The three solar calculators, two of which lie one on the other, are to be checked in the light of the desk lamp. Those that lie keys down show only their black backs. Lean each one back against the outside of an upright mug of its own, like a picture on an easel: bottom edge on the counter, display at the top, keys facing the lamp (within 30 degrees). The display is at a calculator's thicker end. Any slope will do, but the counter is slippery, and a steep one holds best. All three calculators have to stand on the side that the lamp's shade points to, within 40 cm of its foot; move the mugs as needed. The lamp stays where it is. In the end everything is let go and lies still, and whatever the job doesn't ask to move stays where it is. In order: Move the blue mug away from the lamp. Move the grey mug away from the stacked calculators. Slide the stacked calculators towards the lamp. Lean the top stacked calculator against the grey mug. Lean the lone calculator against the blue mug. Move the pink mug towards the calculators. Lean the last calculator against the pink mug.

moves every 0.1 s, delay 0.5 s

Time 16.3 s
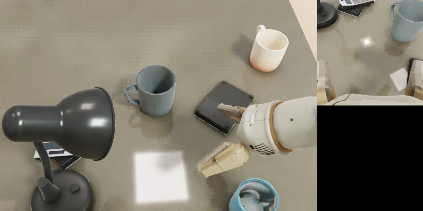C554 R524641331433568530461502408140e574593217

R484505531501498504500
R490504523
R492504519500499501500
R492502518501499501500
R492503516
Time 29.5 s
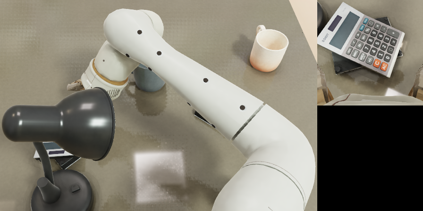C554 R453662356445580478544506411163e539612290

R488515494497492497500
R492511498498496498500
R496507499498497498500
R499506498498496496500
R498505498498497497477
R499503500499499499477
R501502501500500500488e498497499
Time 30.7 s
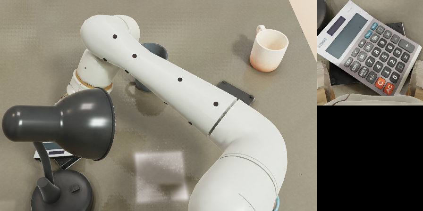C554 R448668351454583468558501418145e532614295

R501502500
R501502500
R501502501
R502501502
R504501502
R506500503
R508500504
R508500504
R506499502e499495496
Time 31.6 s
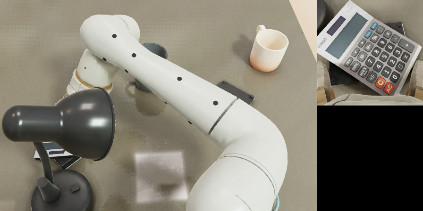C554 R448668351454583468558501419144e531614295

R504498501e498494496
R503497500
R503496500
R505496501
R504496501
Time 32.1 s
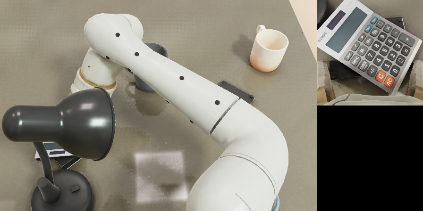C554 R450669352455583468558500419141e532614295

R501496500
R500496500
R500496500
R500496500
R500496500
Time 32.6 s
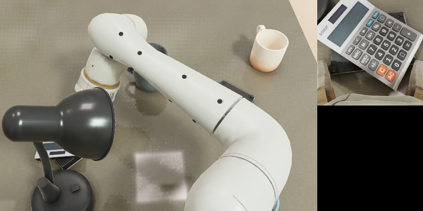C554 R452669353455583468558499419141e532613294

R500497500
R500498500
hold
hold
hold
R499499500500501501523
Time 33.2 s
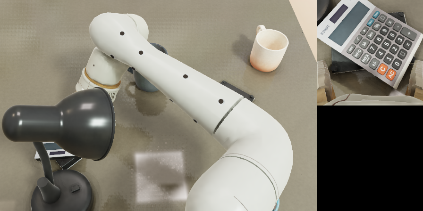C554 R452669353455583468558500419141e532613294

R499499500500501501523
R496499498499499501513
R492499496498499502500
R489501495498499503500
R488502495498499503500
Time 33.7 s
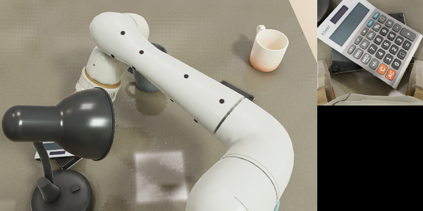C554 R452669353454583468558500418146e532613294

R490504495498498503500e494499501
R491504496498498502500e494499501
R494503498
R495502499499500501500
R497502499499500501461
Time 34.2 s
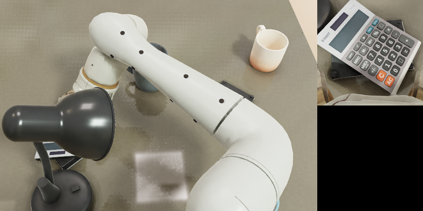C554 R450668351452581466558501419163e532613294

R498502499500500501461
R499502500500500500473
R499504499499500500477
R499504499499500499478
R499504499499500499478
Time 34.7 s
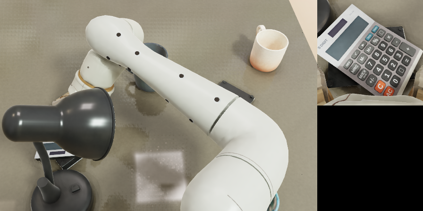C554 R447669350451579463560500420157e530613295

R499504499500500499478
R499504499
R499504499
R499504499
R499504499
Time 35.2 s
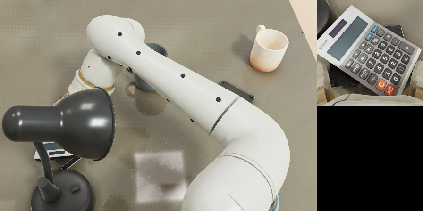C554 R446668350450578464560501420147e531613295

R500504499
R501503500
R503503501
R505503502
R507503503
R508503503
R509503504
R509504504499500499480
R507505503499500499487e496498500
R507506502499500499489e496497499
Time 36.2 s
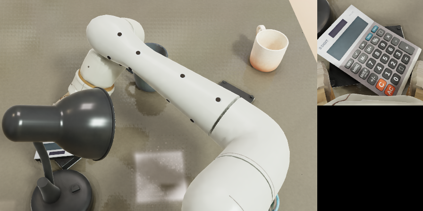C554 R447668350450579464560501420146e531613295

R505506501500500499492
R505506501499500499492
R504506501499500498492
R504506501
R503506501
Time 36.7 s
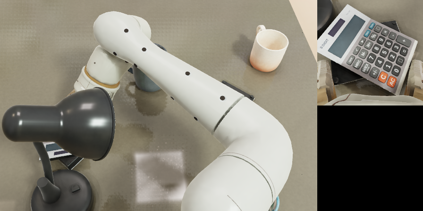C554 R449667352449578464560502420133e531613295

R503506501
R503506501
R503506501
R503506501
R503506501
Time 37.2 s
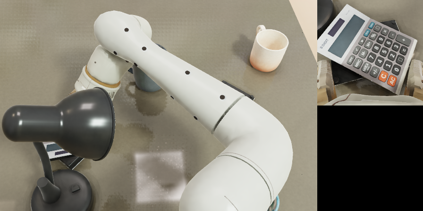C554 R450667352449578463560502420131e530612294

R503506501
R503506501
R503506501
R503506501
R502502500500501499527
R502498500500501499527
R501486501500500500519
R501478502500500500505
R499476501501502501492
R497476500501504501491
R494476499501506501460
R492480497501508500461
R490486496501508500460e500485486
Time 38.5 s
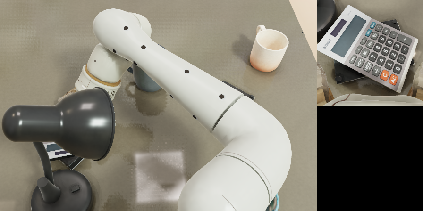C554 R451665351451579462560500420159e530612294

R491490497501507501460
R493493497501505501469
R495495498501504501460
R495497498501503500460
R495498498500503500473
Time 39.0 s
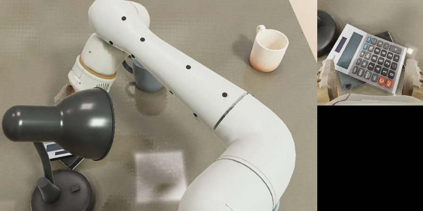C554 R448657350448579467552499415112e530609291

R495497498500503501491
R496498499501502501462
R497498499501501501464
R498498500501501500479
R499497500
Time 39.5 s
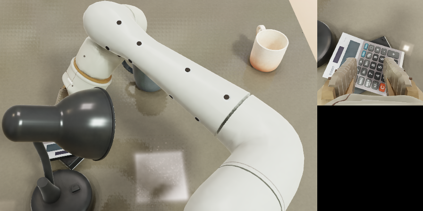C554 R445656349445579472545500411041e530605288

R499497500
R500497501
R500497501
R500497501
R500498501
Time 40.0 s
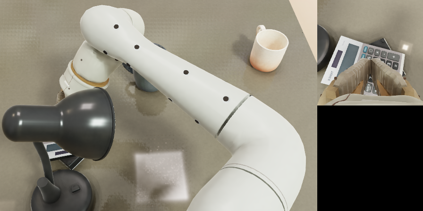C554 R443657348444579473543500410000e531604287

hold
hold
hold
hold
hold
R500503500
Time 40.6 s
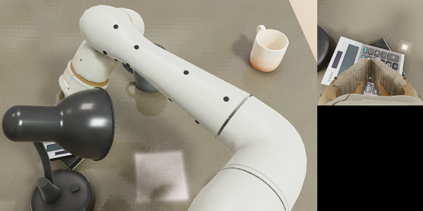C554 R443656348444579474543500410000e531604286

R500507500
R501508500
R501508500
R500507499
R500507499
R500506500
R500505500
R501504500
R502503500
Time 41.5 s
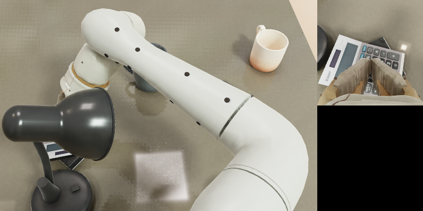C554 R443658349444579475542501409000e531604286

R505503500
R507503500
R509503500
R509502499
R507501499
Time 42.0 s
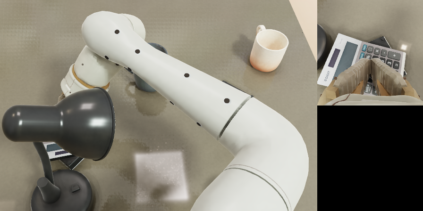C554 R443659349444579475542501409000e532604286

R505501499
R505501499
R506501499
R506501499
R506501499
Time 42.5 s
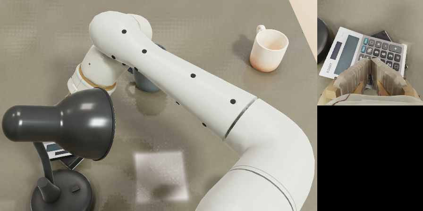C554 R447660349444579475542501409000e533604286

R504501499
R502501499
hold
R501502499
hold
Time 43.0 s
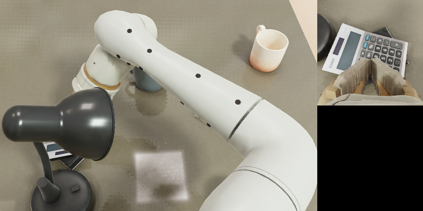C554 R449660350444579475542501409000e534604285

hold
hold
hold
R500502500
R500503500
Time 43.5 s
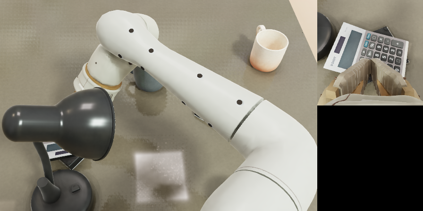C554 R450660349444579474543501410000e535604285

R500504500
R500504500
R501504500
R502504501
R504504501
R506504501
R505504501
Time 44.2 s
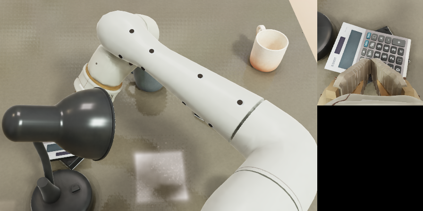C554 R450660349444579474543501410000e535604285

R506504501
R507504501
R507504501
R505504501
R504504500
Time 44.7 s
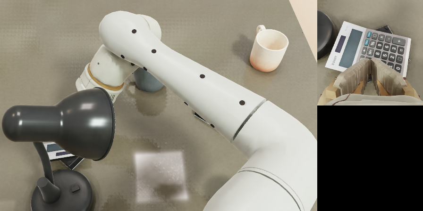C554 R451660349443578474543501410000e536604285

R503504500
R503504500
R502504500
R502504500
R502504500
